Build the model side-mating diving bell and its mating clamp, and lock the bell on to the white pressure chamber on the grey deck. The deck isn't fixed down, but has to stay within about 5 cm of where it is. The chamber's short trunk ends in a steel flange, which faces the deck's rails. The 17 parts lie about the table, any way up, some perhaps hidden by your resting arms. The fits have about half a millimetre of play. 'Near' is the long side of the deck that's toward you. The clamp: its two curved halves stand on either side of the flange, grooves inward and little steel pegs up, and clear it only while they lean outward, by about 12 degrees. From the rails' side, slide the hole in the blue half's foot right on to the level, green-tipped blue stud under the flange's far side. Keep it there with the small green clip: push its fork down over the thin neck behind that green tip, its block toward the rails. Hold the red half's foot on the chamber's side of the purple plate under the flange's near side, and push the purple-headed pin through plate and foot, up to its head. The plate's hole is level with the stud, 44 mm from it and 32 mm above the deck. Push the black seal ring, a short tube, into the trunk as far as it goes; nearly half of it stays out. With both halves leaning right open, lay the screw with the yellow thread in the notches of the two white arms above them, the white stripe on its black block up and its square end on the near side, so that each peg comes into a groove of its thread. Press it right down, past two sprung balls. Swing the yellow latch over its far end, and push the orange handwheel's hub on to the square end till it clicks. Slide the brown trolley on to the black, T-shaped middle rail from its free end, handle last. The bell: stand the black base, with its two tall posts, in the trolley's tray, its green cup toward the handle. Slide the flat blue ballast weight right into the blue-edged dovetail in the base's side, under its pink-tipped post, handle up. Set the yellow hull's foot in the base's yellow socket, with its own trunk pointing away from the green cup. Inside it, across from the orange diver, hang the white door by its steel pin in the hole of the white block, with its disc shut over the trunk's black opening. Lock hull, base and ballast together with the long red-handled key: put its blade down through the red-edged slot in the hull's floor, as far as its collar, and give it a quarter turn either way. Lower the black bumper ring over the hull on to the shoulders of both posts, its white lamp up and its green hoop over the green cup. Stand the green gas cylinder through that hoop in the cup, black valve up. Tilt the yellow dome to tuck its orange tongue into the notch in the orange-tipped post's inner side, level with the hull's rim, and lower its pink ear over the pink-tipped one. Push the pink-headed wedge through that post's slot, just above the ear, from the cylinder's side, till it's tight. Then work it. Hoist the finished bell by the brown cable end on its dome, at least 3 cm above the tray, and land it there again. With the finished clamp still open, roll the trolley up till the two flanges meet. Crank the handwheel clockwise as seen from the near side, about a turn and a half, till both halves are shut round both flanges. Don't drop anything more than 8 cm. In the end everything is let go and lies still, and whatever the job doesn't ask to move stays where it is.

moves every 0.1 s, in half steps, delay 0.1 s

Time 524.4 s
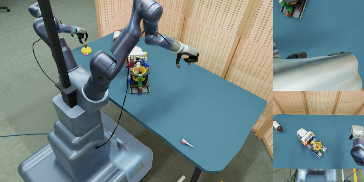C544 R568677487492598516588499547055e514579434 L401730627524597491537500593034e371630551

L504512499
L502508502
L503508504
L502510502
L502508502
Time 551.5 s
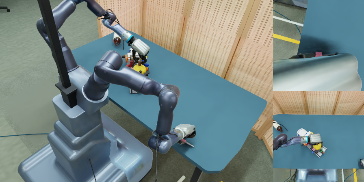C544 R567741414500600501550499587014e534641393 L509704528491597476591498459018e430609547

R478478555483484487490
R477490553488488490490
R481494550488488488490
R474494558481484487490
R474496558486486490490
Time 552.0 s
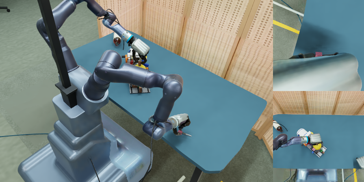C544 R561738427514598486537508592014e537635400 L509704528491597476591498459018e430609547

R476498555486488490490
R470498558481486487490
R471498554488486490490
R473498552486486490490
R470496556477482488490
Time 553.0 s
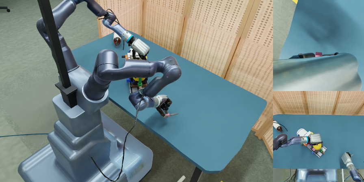C544 R546735452542582462513536592014e537636429 L509704528491597476591498459018e430609547

R461486544472478491490
R461484542470480491490
R462484538470480491490
R459484532470478491490
R460482528468478492490
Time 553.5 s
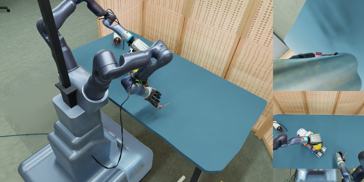C544 R538731461556568452502557582014e530632449 L509704528491597476591498459018e430609547

R460482526468480494490
R462480523468480494490
R462480523468478492490
R460480526470478491490
R460480526470478493490
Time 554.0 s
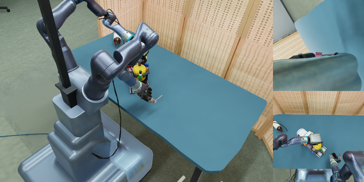C544 R528726468572546448492580559014e513621467 L509704528491597476591498459018e430609547

R460480526472476491490
R458480528474476491490
R458480528474476493490e433474523
R459480530474476493490e438476516
R459482530476474492490
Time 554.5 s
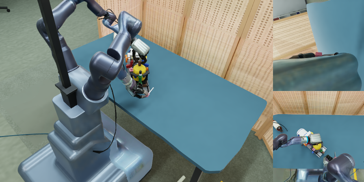C544 R519721475586528457488592537014e496613475 L509704528491597476591498459018e430609547

R457482530476474492490
R459482532478474490490
R458482534480472491490
R460484536480470491490
R461482540482472491490
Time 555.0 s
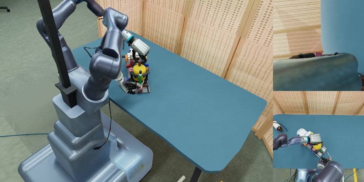C544 R509716485597513478489599513014e482610477 L509704528491597476591498459018e430609547

R461482540482472491490
R461484540482470493490
R464484537482470493490e488510502
R470486534484474493490e491512504
R482492522489486494490
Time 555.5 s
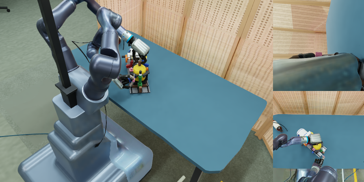C544 R498711497600504508497600493014e476610478 L509704528491597476591498459018e430609547

R488496521491490496490
R488498523493488495490
R490500520495490497490
R494500511496494499490
R500504510
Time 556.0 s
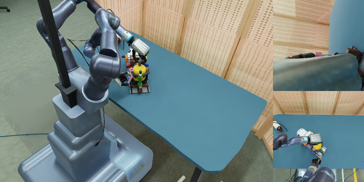C544 R496710502599502517501599487014e474612478 L509704528491597476591498459018e430609547

R504508509
R506510509
R508508511
R506508511
R505508507
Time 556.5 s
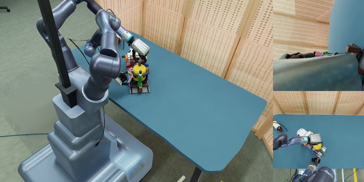C544 R497712505599502517501599487014e474614479 L509704528491597476591498459018e430609547

R504504501
R502502500
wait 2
R503502504
R503502506
R505502505500500498490
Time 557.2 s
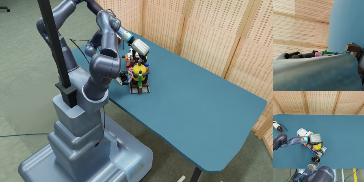C544 R497712506599502517501599487014e475615479 L509704528491597476591498459018e430609547

R505502505
R503502506
R503502506
R505502505500502498490
R505502505
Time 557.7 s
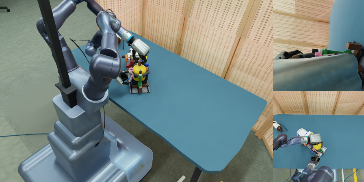C544 R498713508599501517502599487014e474616479 L509704528491597476591498459018e430609547

hold
R502504498
R502504498
R500500500
hold
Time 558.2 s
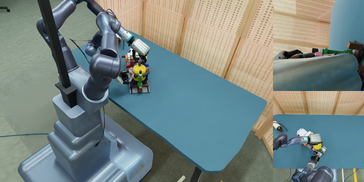C544 R498713509599500517502599487014e474617479 L509704528491597476591498459018e430609547

R500498498
R500500498
R498500498502502500490
R496500499504504499490
R496500503
R499500504
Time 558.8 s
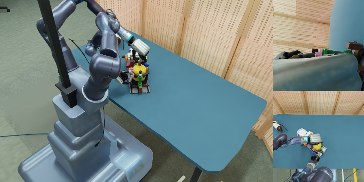C544 R498713509599500515502599488014e474617479 L509704528491597476591498459018e430609547

R499500504
R499500504
R498500509
R498500513
R499500508
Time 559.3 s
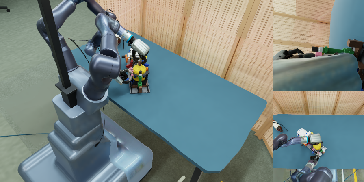C544 R497713511599500515502599488014e473618479 L509704528491597476591498459018e430609547

R499500506
R500500510
R499500506
R500500502
hold
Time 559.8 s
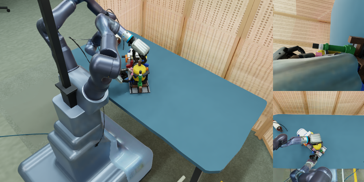C544 R497713513599500515502599488014e473619480 L509704528491597476591498459018e430609547

hold
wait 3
R500500502
hold
hold
hold
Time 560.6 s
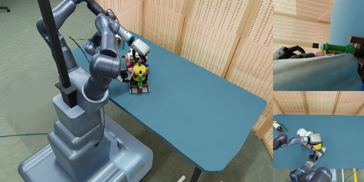C544 R497713513599500515502599488014e473619480 L509704528491597476591498459018e430609547

R499500514
R497500517
R496498513504498501490
R494492509506496501490
R494492511506496501490
R499498514502498502490
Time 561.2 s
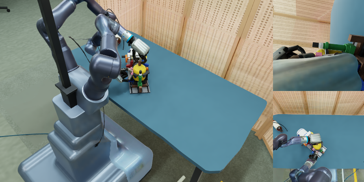C544 R497713514599500514502599489014e473619480 L509704528491597476591498459018e430608547

R504502520
R501502518504500501490 L499500496
R496498513508498501490 L499500494
R494494511510494500490 L499500494
R496492511506494501490 L499500494
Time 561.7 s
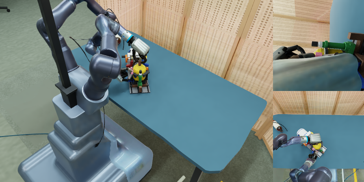C544 R497713515599500514501600492014e473620480 L509704528492597476591498459018e430608547

R499496514502498500490 L501500494
R501500518 L501500496
R501500516 L499500494
R499500514 L499500494
R496494513 L499500492
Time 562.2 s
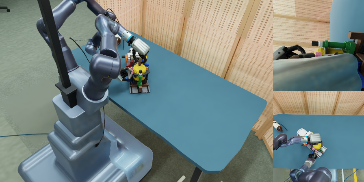C544 R497713516599500514501600493014e473620480 L509704529492597476591498459018e430608547

R492490512 L499500492
R492490512 L499500492
R500500500500500500491 L499500494
R500500500 L501502494
L501500494
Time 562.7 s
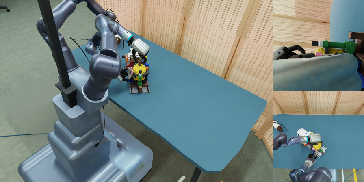C544 R497713516599500513501600492014e473620480 L509704528492597476591498459018e430608547

L499500496
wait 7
R498500502500500500517
R498500502500500500517
R498500502500500500513
hold
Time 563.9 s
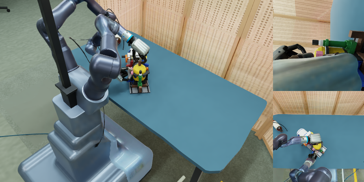C544 R497713516599500514501600493020e472620480 L509704528491597476591498459018e430609547

hold
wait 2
R482500489
R462500483
R464508470492490499526
R480514459486482499526
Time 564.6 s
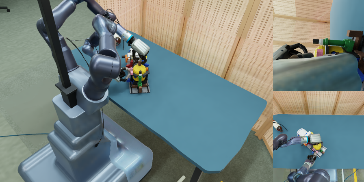C544 R492713514599500515502600492027e470620479 L509704527491597475591498458018e430609547

R504516458483478497513
R520516468481474497505
R532516466479472496500
R532518464481474497500e541500503
R532518466481474497500e541504503
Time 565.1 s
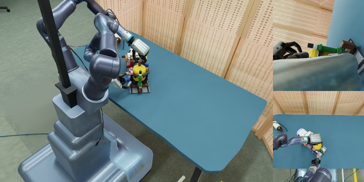C544 R495718504592502540509597475045e474618479 L509704527491597475591498458018e430609547

R532518466479472496500
R532518466479474496500
R532518464479474498500
R530518466481474497500
R529516468483478497500
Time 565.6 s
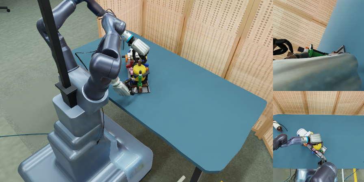C544 R503723496578508562520590462045e481618479 L509704527491597475591498458018e430609547

R519510480489486498500
R516512489492492499500
R517516493492492499500
R519514492494494499500
R514512497
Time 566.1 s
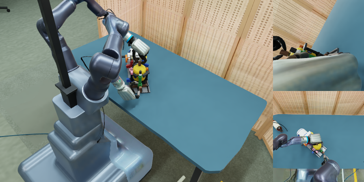C544 R507725494572512569526587458045e484619479 L509704528491597475591498458018e430609547

R508514501
R507512505
R509512502
R508510501
R506508497
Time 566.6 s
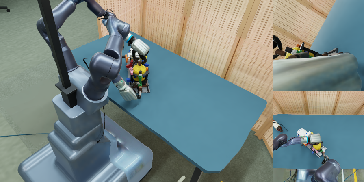C544 R509728496571512570526587458045e485621479 L509704528491597476591498459018e430609547

R503504495
R503502493
R503502495
R503502495
R503502495
R501500496
hold
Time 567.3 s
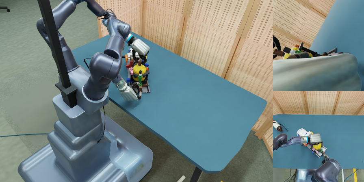C544 R509729496571513569526587457045e485621479 L509704528491597476591498459018e430608547

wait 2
L500496500
L500490500
L500482498
L501474494
L503466493
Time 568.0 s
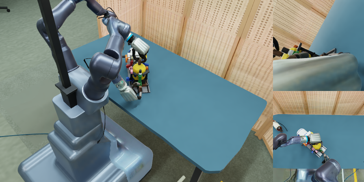C544 R509729495571513569526587457045e485621479 L508701529491597476591499459018e429606546

L502460491
L502460491
L502464491
L502474491
L502482491
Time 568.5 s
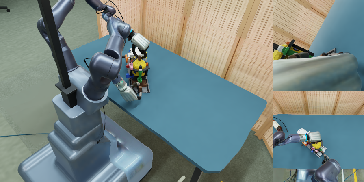C544 R509729495571513569526587457045e485621479 L509694529491597477591499459018e428601545

L501488492
L501492492
L502494489
L502494489
L502494491
L502494491
L503494493
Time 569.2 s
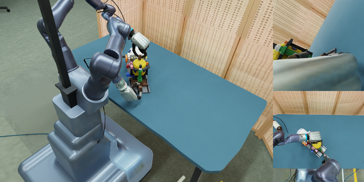C544 R509729495571513569526587457045e485621479 L509693528491597476591498459018e428600544

L501496496
hold
hold
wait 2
L500508502
L500516502
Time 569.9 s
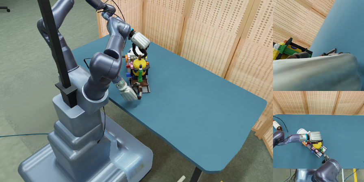C544 R509729495571513569526587457045e485621479 L509693528491597476591498458018e428600545

L498524502
L500524502
L501516504
L501514504
L501514504
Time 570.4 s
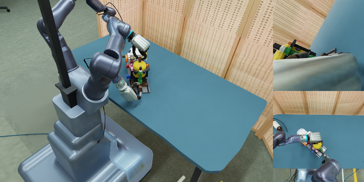C544 R509729495571513569526587457045e485621479 L509697528491597476591498458018e429603545

L498512502
L498510502
L500512502
L500514502
L500514502
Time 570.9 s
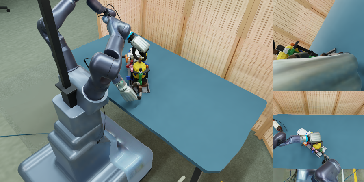C544 R509729495571513569526587457045e485621479 L509700528491597476591498458018e429605546

L500510502
L500506500
hold
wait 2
L498504502
L497506505
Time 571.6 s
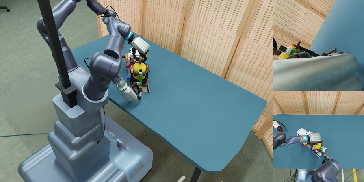C544 R509729495571513569526587457045e485621479 L509701529491597476591498459018e430606546

L496506503
L498506500
L500506498
L500506500
L500504500
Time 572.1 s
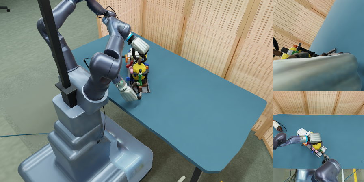C544 R509729495571513569526587457045e485621479 L508702529491597476591498459018e430607547

L500504500
L500506500
L500506500
L500504500
L500504500
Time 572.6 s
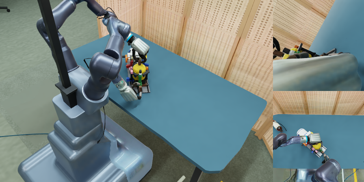C544 R509729495571513569526587457045e485621479 L508703529491597476591498458018e430608547

L500506500
L500506500
L498506500
L500500500
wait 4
L498502500500500500523
L498502500500500500523
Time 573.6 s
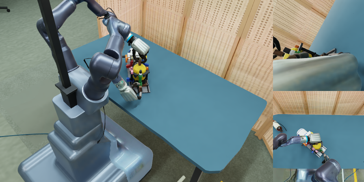C544 R509729495571513569526587457045e485621479 L509704529492597476591497459018e430609547

L500500500500500500514
L498502500500500500505
L498502500
L498502500
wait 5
L500478500
L500454500
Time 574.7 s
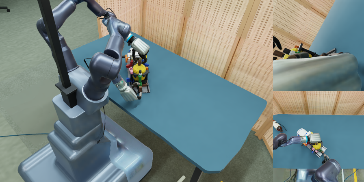C544 R509729495571513569526587457046e485621479 L509703529492596475591497459031e429608547

L497448515508510490496
L489458528513520483500
L484476535515524481500
L485484539516526477500
L483490538516526477500
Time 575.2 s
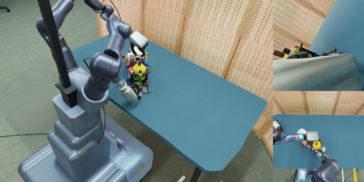C544 R509729495571513569526587457046e485621479 L507693535503599486582490443031e425605548

L482492536514526479500
L482494534514526479500
L482494534516526479500
L482496532516524479500
L481494530516524479500
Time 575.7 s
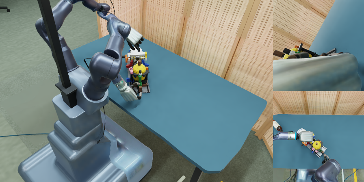C544 R509729495571513569526587457046e485621479 L503690545522598499563485424031e421613552

L477496529518524478500
L476496527518524478500
L474500523518524478500
L473500521520522478500
L471502518521520480500
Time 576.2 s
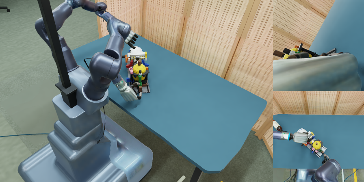C544 R509729495571513569526587457046e485621479 L498689551541591508544488411031e419620554

L469500518523520480500
L466502514523518480500
L465504511523516480500
L463504509525516479500
L461506507525514479500
